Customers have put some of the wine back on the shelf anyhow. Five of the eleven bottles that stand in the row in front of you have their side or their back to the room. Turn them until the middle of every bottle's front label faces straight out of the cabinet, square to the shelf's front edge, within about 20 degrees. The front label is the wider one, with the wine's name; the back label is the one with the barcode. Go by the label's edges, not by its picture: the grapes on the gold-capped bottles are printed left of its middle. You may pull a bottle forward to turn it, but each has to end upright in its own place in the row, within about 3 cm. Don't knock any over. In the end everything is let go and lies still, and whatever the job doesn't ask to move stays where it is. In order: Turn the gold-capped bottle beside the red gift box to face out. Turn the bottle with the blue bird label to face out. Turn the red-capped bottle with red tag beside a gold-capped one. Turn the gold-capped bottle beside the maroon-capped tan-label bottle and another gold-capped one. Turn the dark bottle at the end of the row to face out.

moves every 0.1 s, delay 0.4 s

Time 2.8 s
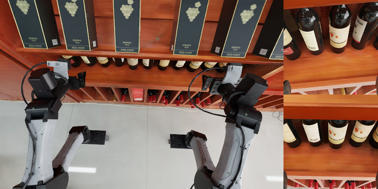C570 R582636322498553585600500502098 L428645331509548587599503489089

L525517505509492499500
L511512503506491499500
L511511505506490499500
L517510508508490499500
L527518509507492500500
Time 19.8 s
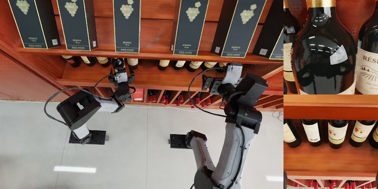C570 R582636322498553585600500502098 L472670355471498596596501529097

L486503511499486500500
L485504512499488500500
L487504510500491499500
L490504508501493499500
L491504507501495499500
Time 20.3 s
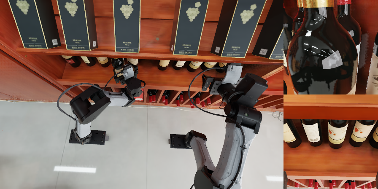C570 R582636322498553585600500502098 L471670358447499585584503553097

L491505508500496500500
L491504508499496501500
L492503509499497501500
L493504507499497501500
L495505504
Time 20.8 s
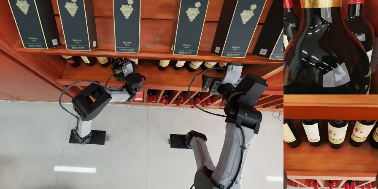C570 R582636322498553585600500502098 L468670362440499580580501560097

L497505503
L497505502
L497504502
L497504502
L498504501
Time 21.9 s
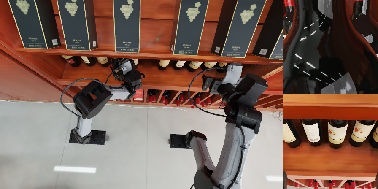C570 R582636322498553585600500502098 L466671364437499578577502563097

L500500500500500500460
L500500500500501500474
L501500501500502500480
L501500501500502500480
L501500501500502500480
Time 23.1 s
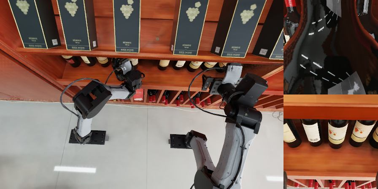C570 R582636322498553585600500502098 L465671364436499577577504564071

L559487498504531496490
L562488498503532497490
L561489498503531497490
L560489499503529497490
L562488500503529497490
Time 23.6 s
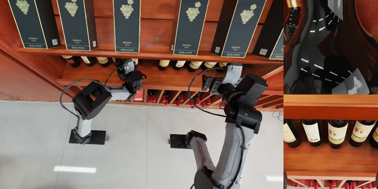C570 R582636322498553585600500502098 L475671366452499588587506548070

L564488503502528497490
L567487506502528497490
L564487514503526496490
L559487520503525496490
L549486527503523496490
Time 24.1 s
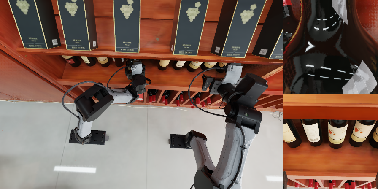C570 R582636322498553585600500502098 L492671366479500598598506521070

L538486531503521496490
L526487525503516495490
L516486524503511495490
L511486522503508496490
L510486521503507496490
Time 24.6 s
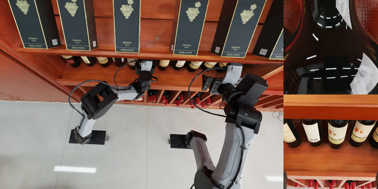C570 R582636322498553585600500502098 L511671374505502600600507495071

L507486519503506496490
L506486514503504496490
L504488512503503496490
L503490510503502496490
L502492510503501497490
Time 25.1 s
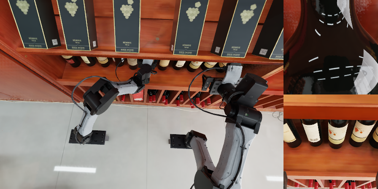C570 R582636322498553585600500502098 L514671382514502599599506486071

L501493511503501497490
L500495511503500497490
L500496510502500497490
L500496508
L499496505
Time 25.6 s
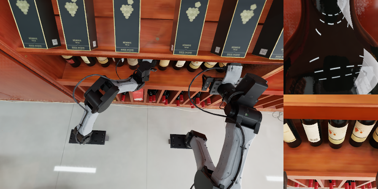C570 R582636322498553585600500502098 L515671386517501599598505483071

L499496504
L499496504
L499496504
L499496504
L500496503
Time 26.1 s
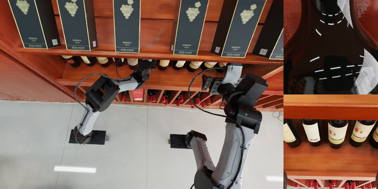C570 R582636322498553585600500502098 L515671388517500599598504483071

L500496502
L500496501
L500496500
L500496500
L500496500
L500497500
L500497500
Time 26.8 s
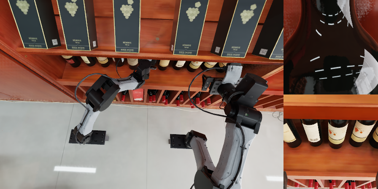C570 R582636322498553585600500502098 L515671388517500599599503483071

L500497500
L500497500
L500497500
L500497500
L500497500
L500497500501500500519
L500497500501500500519
L500498500500500500514
L500508498498500502500
L500509497498500503500
L500509497498500503500
L499509482498501502500
L499509468
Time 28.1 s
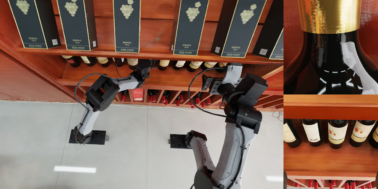C570 R582636322498553585600500502098 L515668389516497599599501484088

L498505465
L498488460
L496478455503500497500
L493479451503499497500
L494483463502498497500
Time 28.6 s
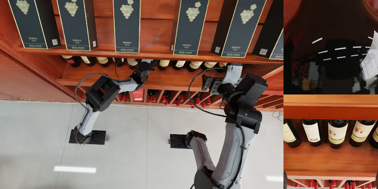C570 R582636322498553585600500502098 L514676384518502598598505482088

L485489467501498498500
L474491467501497498500
L467491464502497498500
L478488473502498497500
L475490483501498498500
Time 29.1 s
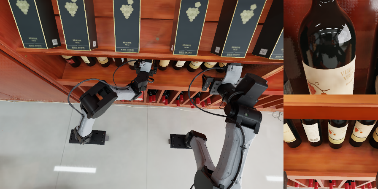C570 R582636322498553585600500502098 L512673370519501598598504481088

L468492490501498498500
L458492493502498498500
L463491497502497498500
L464492499
L464493497502500498500
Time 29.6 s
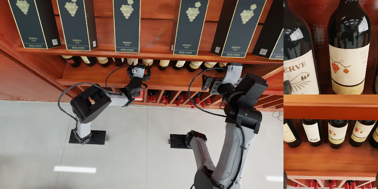C570 R582636322498553585600500502098 L502673362516501599599504484088

L458493498502499498500
L467493498
L469493500
L469493500502502499500
L467493501502501499500
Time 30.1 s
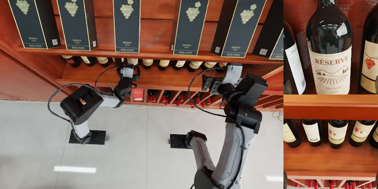C570 R582636322498553585600500502098 L485673363511500599599504489088

L474493500
L484493498502502499500
L488493499502502499500
L489493500
L488493501
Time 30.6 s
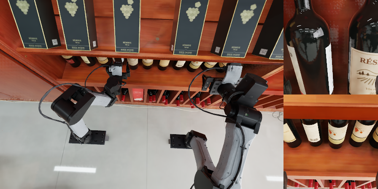C570 R582636322498553585600500502098 L469673366507500600600504493088

L490493500
L492493499
L492493499
L492493500
L492493499
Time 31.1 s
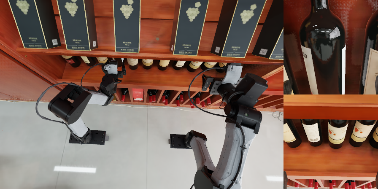C570 R582636322498553585600500502098 L464673368507500600600503493088

L496493498
L498493497
L499493496
L499493496
L498493496
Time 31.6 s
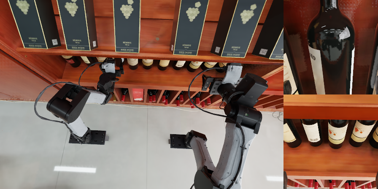C570 R582636322498553585600500502098 L462673370507500600600503493088

L498493496
L498494496
L499496497
L500498498
L500500499
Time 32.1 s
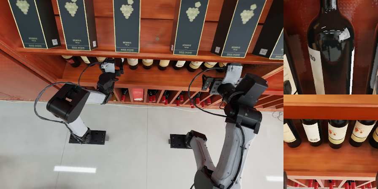C570 R582636322498553585600500502098 L461672370508500600600503492088

hold
hold
L501500515
L502499530
L504498540500501500500
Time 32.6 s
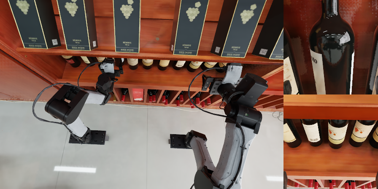C570 R582636322498553585600500502098 L461671369509499600600503491088

L506504540
L507509534498502501500
L507508530
L506509522
L505509519
L504509519
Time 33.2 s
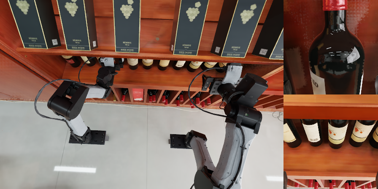C570 R582636322498553585600500502098 L461669380508497600600502492088

L504509519
L504509518
L504510517
L504511517
L503511517
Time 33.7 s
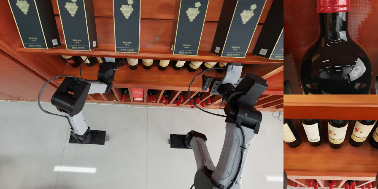C570 R582636322498553585600500502098 L462668386509497600600502491088

L503510515
L503510512
L503510510
L503511509
L503511509
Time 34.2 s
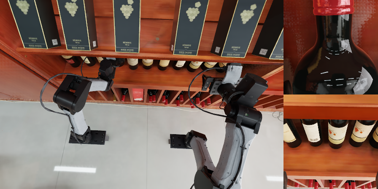C570 R582636322498553585600500502098 L463668389509497599600502491088

L503511509
L502510506
L501505503
hold
hold
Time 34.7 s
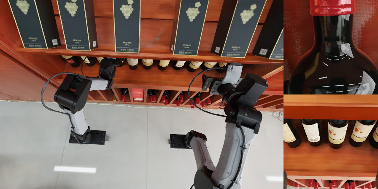C570 R582636322498553585600500502098 L463670391510498600600502490088

hold
hold
hold
hold
hold
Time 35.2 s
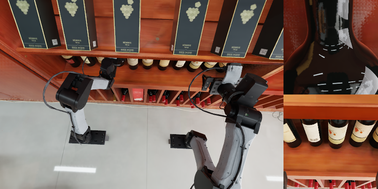C570 R582636322498553585600500502098 L464671391510498600600503490088

L499500500500500500462
L499500500500500500462
L499500500500500500479
L499500500500500500479
L499500500500500500479
L499494500
L499488500
L499488491500497499490
L498489481500494500490
L496491467501486499490
L492491456501478499490
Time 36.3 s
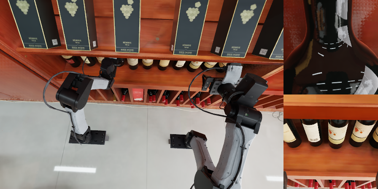C570 R582636322498553585600500502098 L464671392510499600599502490072

L492492454501474499490
L492492456501473499490
L491492459501472499490
L490492460501471500490
L490492460501471500490
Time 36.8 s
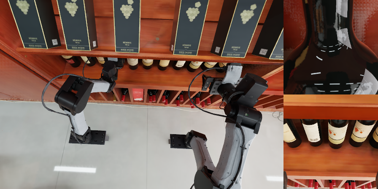C570 R582636322498553585600500502098 L462671385498500600600503502072

L490492463501472500490
L491491471501478500490
L492491476501480500490
L495491479501481500490
L497491480501482500490
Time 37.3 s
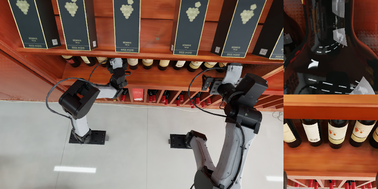C570 R582636322498553585600500502098 L461671373465500594594502535072

L498491482501485500490
L499493485501488500490
L501496487501490500490
L503499488501492500490
L503501488501493500490
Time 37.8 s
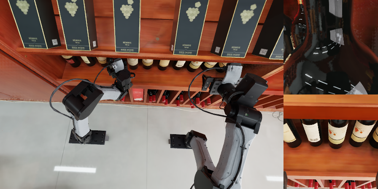C570 R582636322498553585600500502098 L458671368447500585585502553072

L504501489500495500490
L504500490500496500490
L505500491
L505500491
L505500491
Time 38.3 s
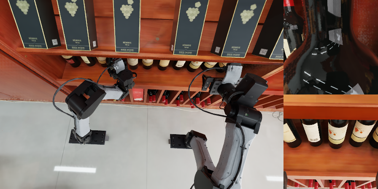C570 R582636322498553585600500502098 L457671366441499581581502559072

L504500493
L503500496
L502500498
hold
hold
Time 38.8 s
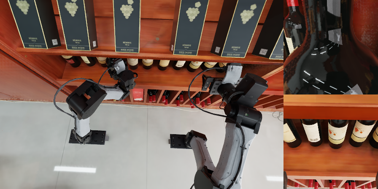C570 R582636322498553585600500502098 L458671364438499579579502562072

L501500500500501500527
L501500500500501500527
L501500500500501500520
L497500501
L496500502
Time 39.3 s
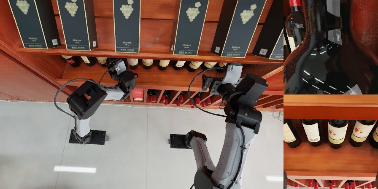C570 R582636322498553585600500502098 L458671364438499578578502562075

L496500501
L503501495500505500500
L511501489500510500500
L512500486500514501500
L515494486501516499500
L514490487501516499500
L514490487502517499500
